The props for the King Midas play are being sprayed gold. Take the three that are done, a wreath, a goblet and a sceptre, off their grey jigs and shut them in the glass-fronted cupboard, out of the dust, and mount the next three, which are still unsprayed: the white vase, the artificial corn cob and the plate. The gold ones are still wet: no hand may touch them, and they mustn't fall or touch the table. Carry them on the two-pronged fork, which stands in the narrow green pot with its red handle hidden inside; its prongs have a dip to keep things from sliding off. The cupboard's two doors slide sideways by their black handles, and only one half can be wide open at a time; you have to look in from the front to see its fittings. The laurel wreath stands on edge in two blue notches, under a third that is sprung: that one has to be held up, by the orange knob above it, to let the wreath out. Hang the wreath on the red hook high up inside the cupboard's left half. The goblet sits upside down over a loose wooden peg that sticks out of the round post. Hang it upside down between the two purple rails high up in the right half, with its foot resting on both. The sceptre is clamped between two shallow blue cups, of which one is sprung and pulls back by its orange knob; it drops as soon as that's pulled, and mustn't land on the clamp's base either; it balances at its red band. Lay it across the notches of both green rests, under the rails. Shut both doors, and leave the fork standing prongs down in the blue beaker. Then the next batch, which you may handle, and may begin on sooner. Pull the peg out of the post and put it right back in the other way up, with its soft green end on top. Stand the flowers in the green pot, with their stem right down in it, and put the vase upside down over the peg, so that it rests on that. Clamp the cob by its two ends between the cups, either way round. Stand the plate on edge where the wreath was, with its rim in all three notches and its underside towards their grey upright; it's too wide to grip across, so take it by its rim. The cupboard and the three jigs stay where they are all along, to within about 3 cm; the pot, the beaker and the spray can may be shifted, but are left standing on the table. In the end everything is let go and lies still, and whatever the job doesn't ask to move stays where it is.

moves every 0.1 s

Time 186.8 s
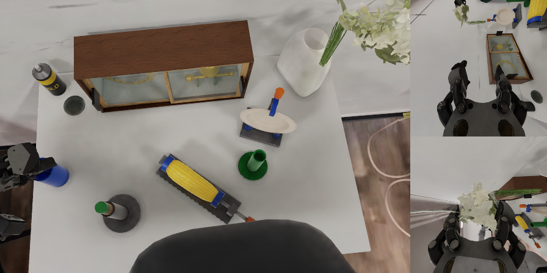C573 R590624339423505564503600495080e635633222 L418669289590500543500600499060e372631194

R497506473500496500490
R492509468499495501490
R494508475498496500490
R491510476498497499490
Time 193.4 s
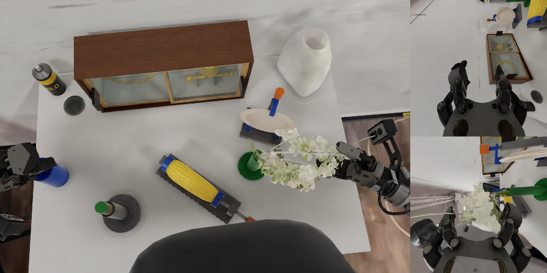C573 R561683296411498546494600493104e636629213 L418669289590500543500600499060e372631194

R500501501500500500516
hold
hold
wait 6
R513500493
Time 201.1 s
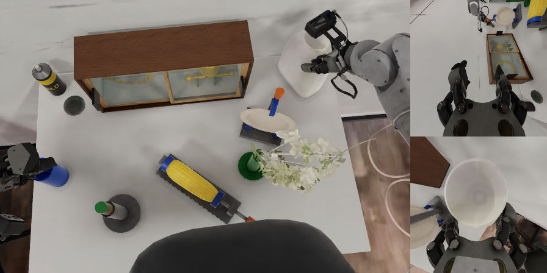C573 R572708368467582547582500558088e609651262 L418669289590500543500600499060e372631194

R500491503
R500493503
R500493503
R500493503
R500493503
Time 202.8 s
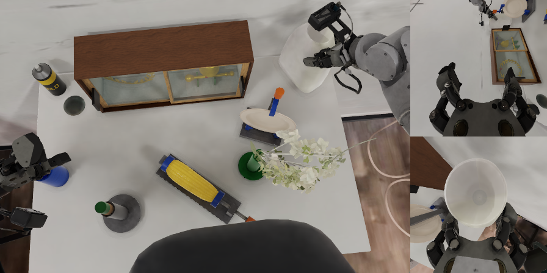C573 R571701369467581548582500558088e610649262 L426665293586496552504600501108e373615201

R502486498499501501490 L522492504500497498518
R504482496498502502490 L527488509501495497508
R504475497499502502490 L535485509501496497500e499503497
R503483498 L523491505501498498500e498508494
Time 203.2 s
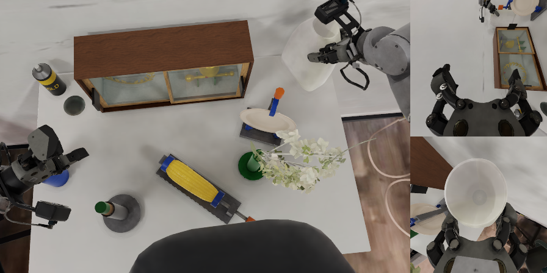C573 R572696368466582547583503556088e611647261 L435661297582494557506600501120e373614201

R504482496498502503490 L523489504502501497500
R506477492496503505490 L528489507502503498500
R508470492497504506490 L534485508502504497500
R506479495498503503490 L522493505501503498500
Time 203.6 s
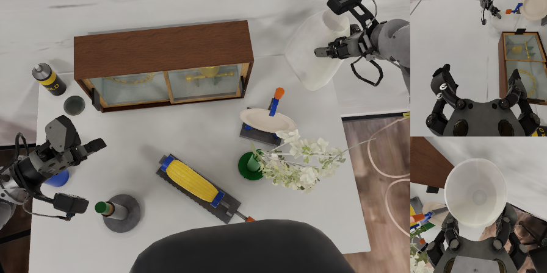C573 R573687365462581545585510552088e613644260 L446656300583489555510599505120e372617203

R505481495498503503490 L525496503500507499500
R505477492496504505490 L529493506501510498500e507491534
R507470492496504506490 L537490506502512499500e509495537
R506480495498502503490 L522495504501507499500
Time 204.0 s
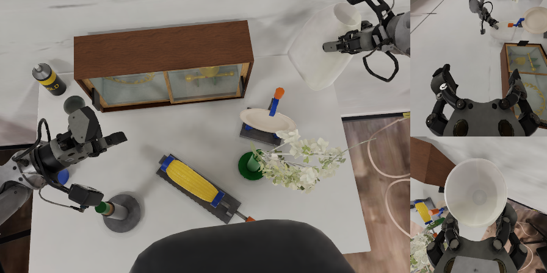C573 R575678362460581542586518548088e614642260 L457653302589487544513599505120e375613216

R506481495498503503490 L523494504501508499500
R506478491496504505490 L528492506502510498500
R506470491497504506490 L536489507502512499500e512505531
R505480495499502504490 L523495504501507500500e505510516
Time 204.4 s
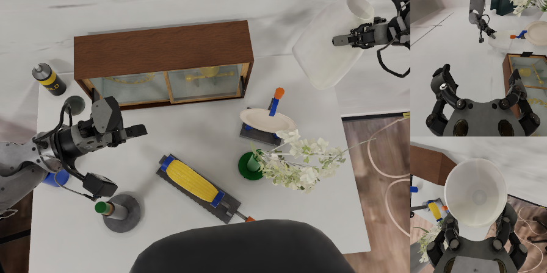C573 R577669360456580541587526542088e616639259 L469649304594484531515599505120e380612228

R502482495498502504490 L522493505502507498500
R500480491496502505490 L529492506502510498500
R500473491497503507490 L536489507502512498500
R501482495498502504490e505488496 L523493505501507499500e509510517
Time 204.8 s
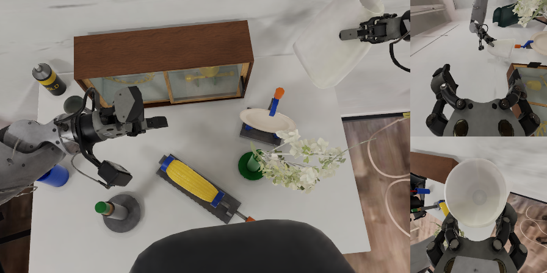C573 R577660357451578539586534538088e616637258 L480646306597481518518598505120e384613237

R498481492497501506490e505487496 L508498502e500512503
R494475487496501508490
R496480490498501506490
R490481490498500507490
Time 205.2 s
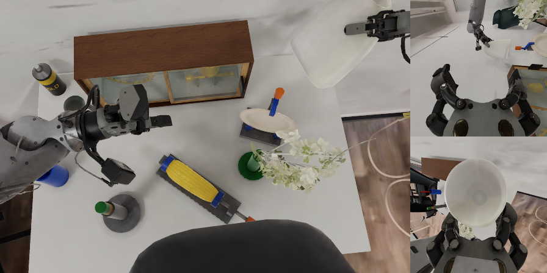C573 R574652353445575537583544535088e618633257 L481645306597481517518598505120e384616238

R483478486496499510490
R487482490498499507490
R485485490499498507490e505492495 Le498507498
R478485487498497510490e506493493 Le497508498
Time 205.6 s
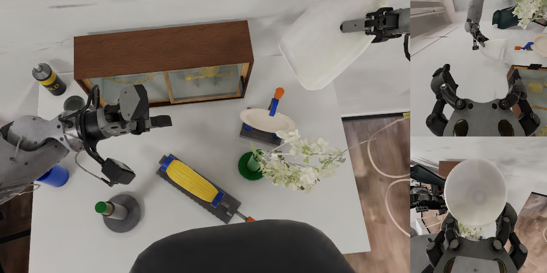C573 R568646349436569534577554535088e619632256 L481646306597482517518598505120e384617237

R482487488498498508490
R480490489498498508490
R474489487497497510490
R476490488498496509490
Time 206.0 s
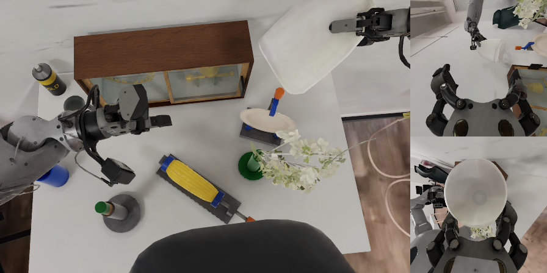C573 R557639344425560529566566536088e620632255 L481645306597481517518598505120e383618237

R476492489497496509490
R470493487495496511490
R476495489496496508490
R475498490495496508490e498500502 Le498506498
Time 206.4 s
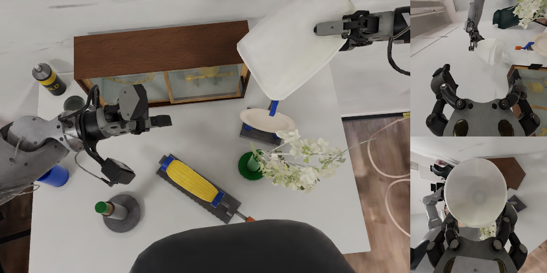C573 R547636340417551522555575535088e619634256 L481645306597481517518598505120e383618237

R470497489493496511490e497502503 Le498507498
R478500491495496506490
R478503491493496506490
R471502489490495510490
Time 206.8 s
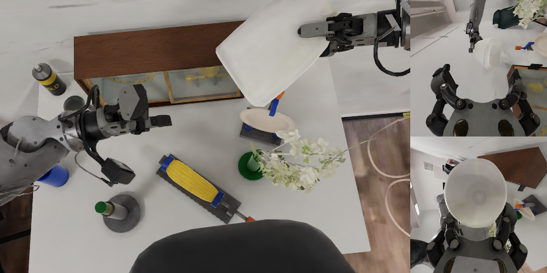C573 R537635336410542514544584530088e617635257 L481645306597481517518598505120e383619236

R464504488488494511490
R464507489488494511490
R478506493493496507490
R482506494493496506490
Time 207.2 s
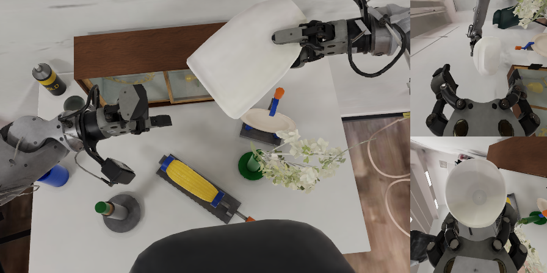C573 R526636332405532503532592521088e614639261 L481645307597481517518598505120e383619236

R480503494492496507490
R477504493492495507490
R487504495495497504490
R490503496496498503490
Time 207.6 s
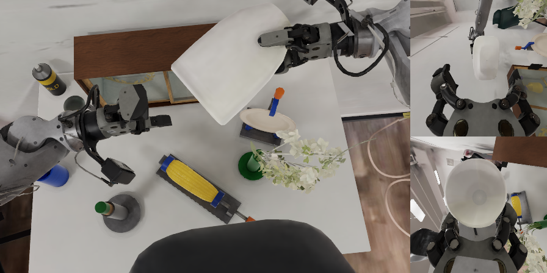C573 R520638331403525497525596514088e611641263 L481645307597481517518598505120e383619236

R490502496495498504490 Le499506499
R488502495495497504490 Le499506499
R491502496496498503490
R493501497497498503490
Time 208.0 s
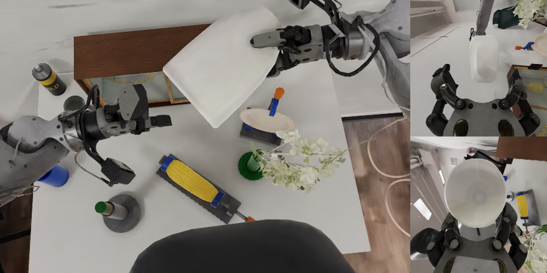C573 R516638330403521494521597510088e609643264 L481645307597481517518598505120e382621236

R494501497498498502490
R494501497498498502490
R494501496497498503490
R494501496497499503490
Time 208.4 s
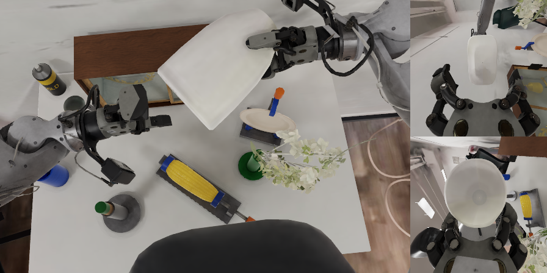C573 R514638329402519492518598507088e608643265 L481645307597481517518598505120e382621236

R496501498e500498500
R498500498e501496500
hold
hold
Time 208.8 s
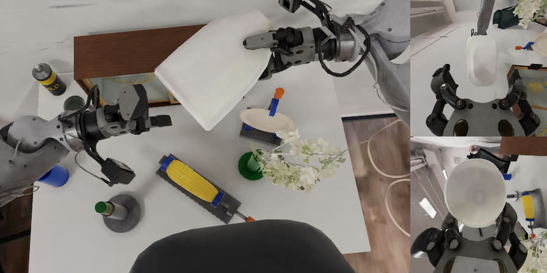C573 R513638329402518492517598506088e608643265 L481645307597481517518598505120e382621236

hold
hold
hold
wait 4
L510498502
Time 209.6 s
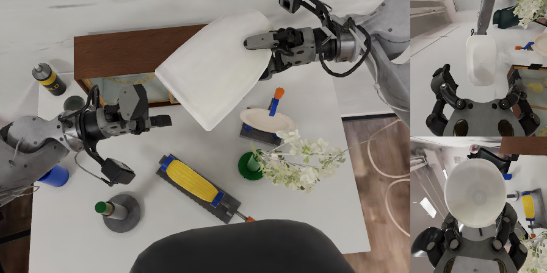C573 R513638328402517491517598506088e608643265 L481645307597481518518598505120e383620236

L520496503501501500500
L517497500
L515496500
L515496502
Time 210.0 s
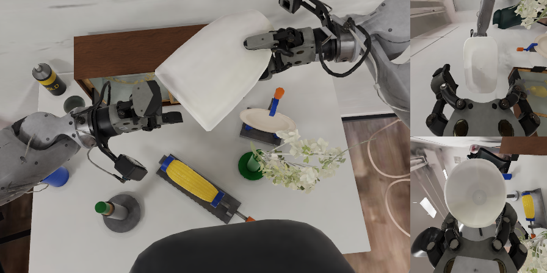C573 R513638328402517491517598506088e608643265 L487644308597481517518598505120e385620239

L516496501
L510497500e502505503
L508497500e501506502
L507498501
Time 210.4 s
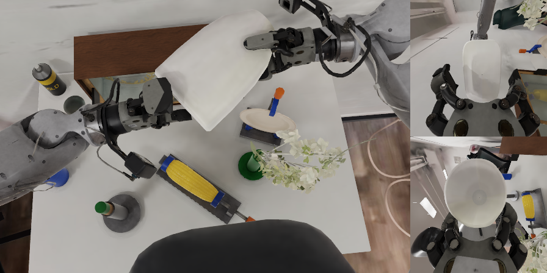C573 R513638328402517491517598506088e608643265 L491643309597481517518598506120e386621241

L508498500
L509499499
L509498499
L508498500
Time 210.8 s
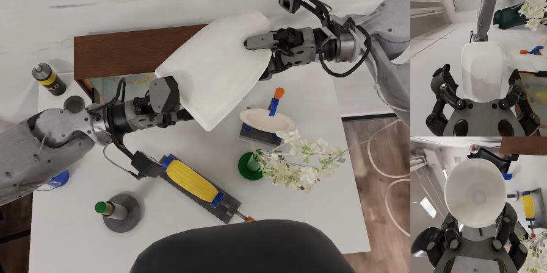C573 R513638328402517491517598506088e608643265 L494643309597481517518598506120e387621242

L507498500
L505499500501500500460
L502499500501500500460
L501499499500501499460
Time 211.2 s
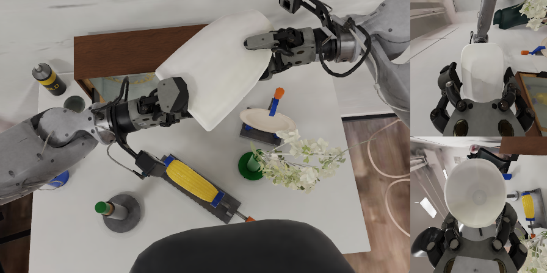C573 R513639328402517491517598506088e608643265 L495643309597481517518598506099e388621243

L501500499500501500460
L501499499500500500460
L501499499500500500460
hold
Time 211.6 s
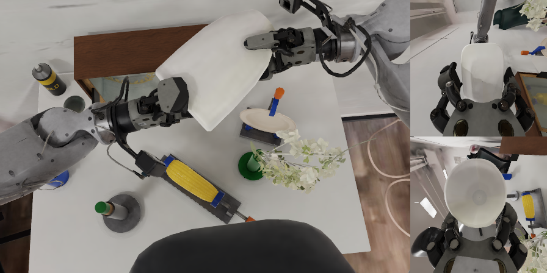C573 R513639328402517491517598506088e608643265 L495643309597481517518598506098e388621243

hold
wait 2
R500500499500499500533
R500500499500499500533
R499500500500500500529
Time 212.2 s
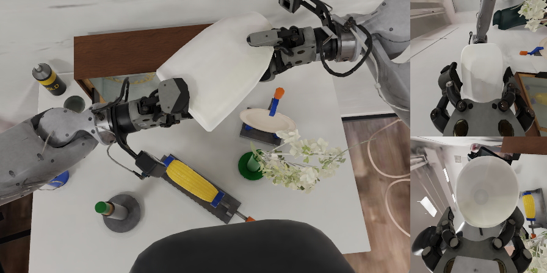C573 R513638328402516490516599507114e608643265 L495643309597482517518598506097e388621243

R500503501500501499510 L500498500501500499460
R500504501 L500498500501500499460
R501505501 L500498500500500499460
R501505501 L500497500
R501505501 L500497501
R501505501 L500498501
R501505502 L500498501
R501505502 L500498501
R501504501 L500497501
R500504500 L500497500
R500504501 L500498500
R501504501 L500498500
R501504501 L500498501
R500504500 L500498501
R500504500 L500498501
R500504500 L500498500
R501504501 L500498500
R501504501 L500498500
R501503501 L499498501
R500503501 L499498501
R500503500
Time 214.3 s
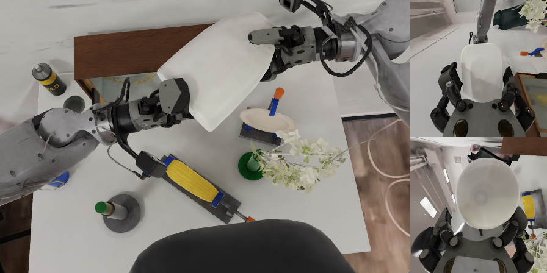C573 R513638328402517491516598507120e608643265 L495643309597481517519598505096e388621243

R500502500
R500502500
R504504500
R506505501
R507505501
R506504501
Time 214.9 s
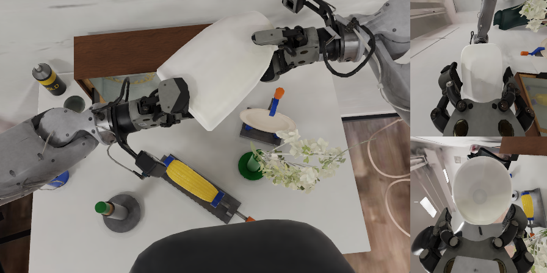C573 R515638328402517491516598507120e609643264 L495643309597481517519598506096e388621243

R506504501
R506504501
R506505501
R504504501
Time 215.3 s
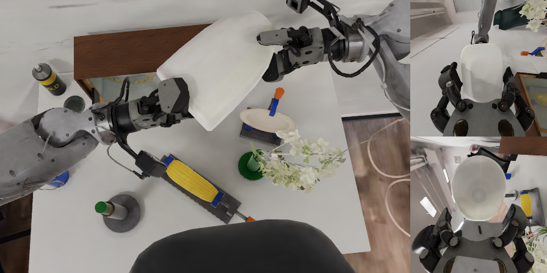C573 R517639329402517491516598507120e609643264 L495643309597481517519598506096e388621243

R502503500
R501502500
R500502500
R500502500
R500502500
R500502500
R500502500
hold
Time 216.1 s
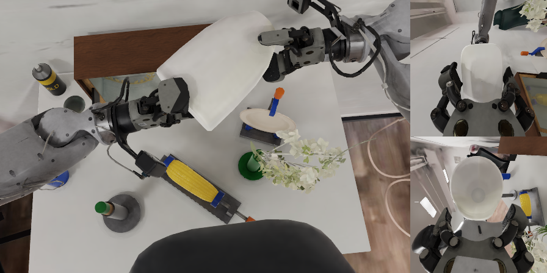C573 R517640329402517491517598507120e610643264 L495643309597481517519598506096e388621243

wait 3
R514498501
R529495502
R539493505
R539491506
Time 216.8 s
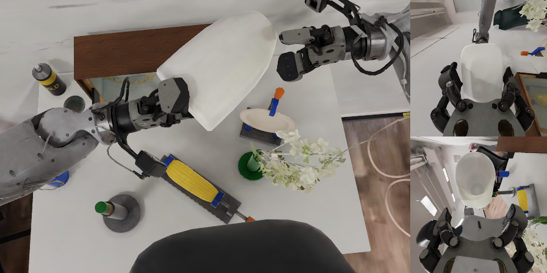C573 R528639329402518490517598506120e612642262 L495643309597481517519598506096e387621243

R524493505 L497498498494498503490
R509496503 L493496496489495505490
R501498500 L491495494487493505490
R500498500 L491496493486494505490
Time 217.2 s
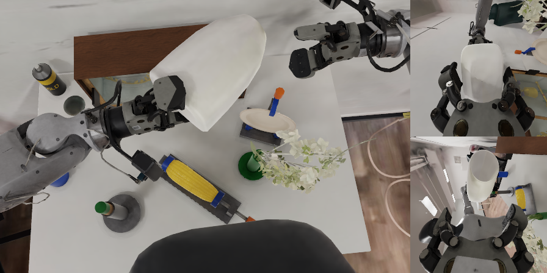C573 R532638330402517491517598506120e613641262 L493642308596490526513599491096e383617236

L491496493486494505490
L491495494486494506490
L491495493486494506490
Re502493500 L491494493487494505490e489500477
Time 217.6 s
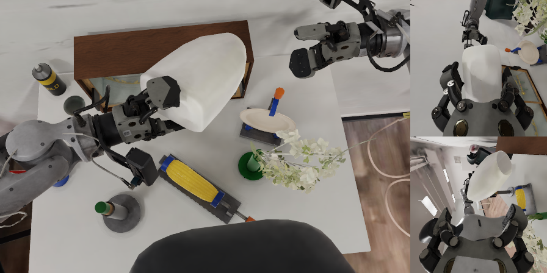C573 R532637330402517491516598506120e613641262 L489640306593505536506596471091e379614227

Re502492499 L491494493487494505460e490502478
L491494494487494505460
L491494493487494505460
L490493492487494505490
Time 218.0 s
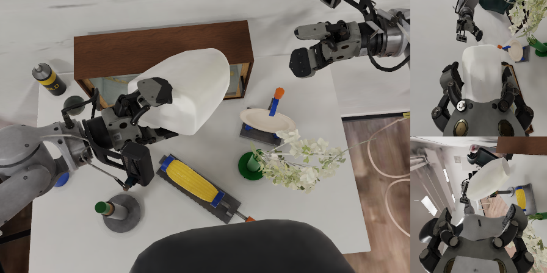C573 R532637330402517491517598507120e613639261 L485639304589519542503588453091e376614219

L489494491487494505490
L489495490487494505490
L488496489487494506490
L487496488487495506490
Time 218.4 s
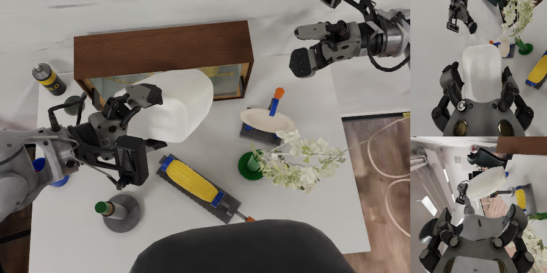C573 R532637330402517491517598507120e613639261 L480638299583535544502576436091e374614213

Re501493500 L486496487487495505490
Re501493500 L484497486487494505490
L483498485487494506490
L483498484487494506490
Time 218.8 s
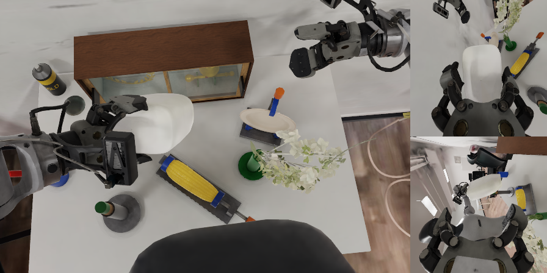C573 R532637330402517491517598507120e614637261 L473637294576550542503562421091e373614208

L482498483487494505490
L481499482487494505490
L480500481487494506490
L480500480487495506490
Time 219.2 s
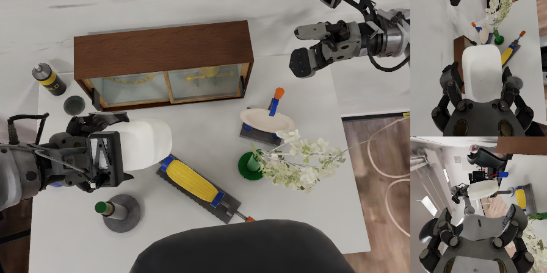C573 R532637330402517491517598507120e614637261 L465637286567564538507545411091e373614204

L480500479487495505490
L479500480487494505490
Re501494500 L478500480486494506490
Re501493500 L479500481486494506490
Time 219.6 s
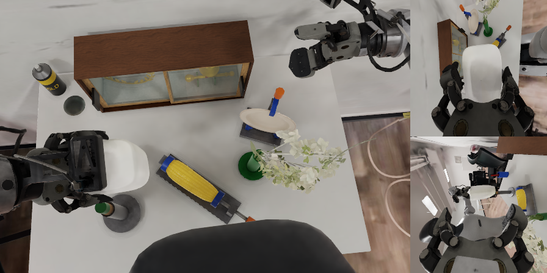C573 R532637330402517491516598506120e614636261 L457638277559576529513527404091e373615201

L488500490493497503490
L489500491494498502490e499505500
L486502488491497503490
L487502489491497503490
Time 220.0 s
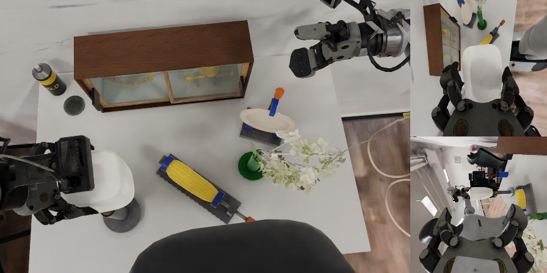C573 R532637330402517491517598507120e614635261 L452638272554581522517516403091e373616201

L493501494495498502490
L494500496497498502490
L493501494496499502490
L493501494496499502490
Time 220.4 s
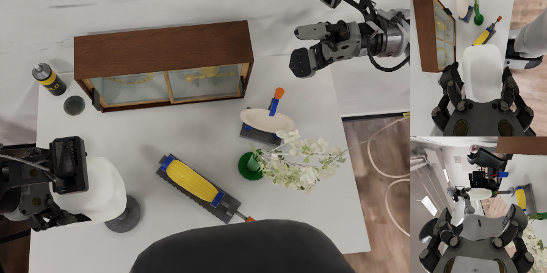C573 R532637330402517491517598507120e614635261 L449638270551584519519510402091e373616201

L494501496497499501490
L495501497497499501490
Re501494500 L495501497497499501490
Re501493500 L496501497497499501490
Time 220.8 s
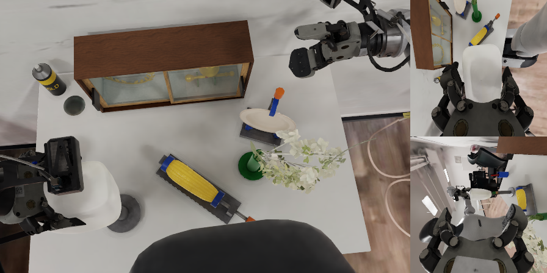C573 R532637330402517491516598506120e614635261 L447638268550585516521506402091e372616201

L496501497497499501490
L497501498
L498501499
hold
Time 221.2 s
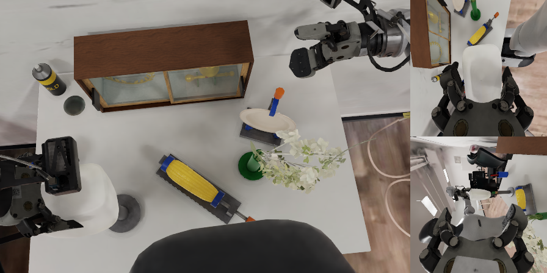C573 R532637330402517491517598507120e614634261 L446638267549586515522504403091e372616200

hold
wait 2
L500503500503501500490
L500504500505502500490
L500504500506502499490
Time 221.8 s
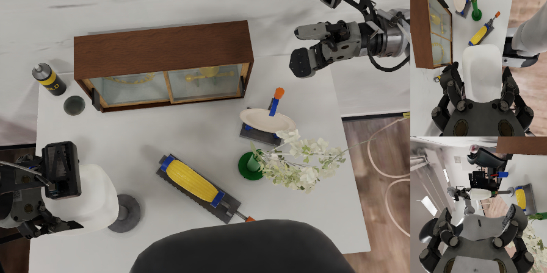C573 R532637330402517491517598507120e614634261 L446638267550585517521507403091e372617199

L500504500507502499490
L500504499507502499490
L500504499506502499490
L500511500504502499490
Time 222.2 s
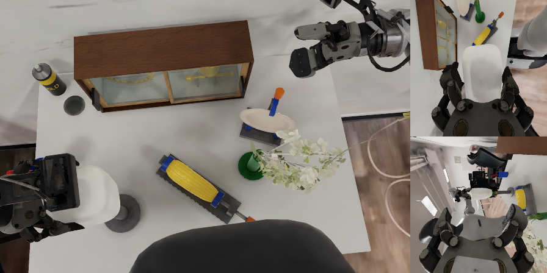C573 R532637330402517491517598507120e614634261 L446640267552582524518517403091e372622195

L501519500
L501524499
L500524498
L500528498
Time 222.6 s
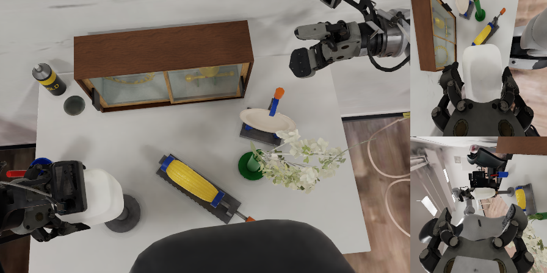C573 R532637330402517491517598507120e614634261 L446648267552582525518518403091e372626192

L501533499
L501535498
L501535498
L501535498
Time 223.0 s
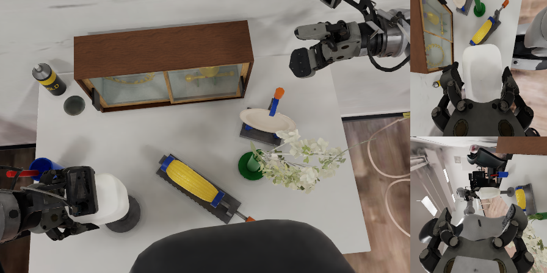C573 R532637330402517491517598507120e614634261 L446662268552582525518518403091e373630188

L501535497e501500492
L501536496498502500490e501497493
L501534496
L501522497
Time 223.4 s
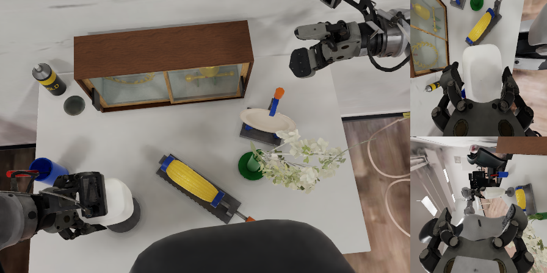C573 R532637330402517491517598507120e614634261 L445675268552582524517518403091e373630185

L502518497
L501518498
L501518498
L502514498
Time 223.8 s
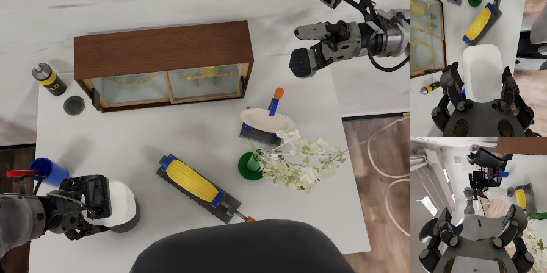C573 R532637330402517491517598507120e614634261 L446681268552582524517517403091e373630185

L501509498
L501508498
L501508499
L501508499
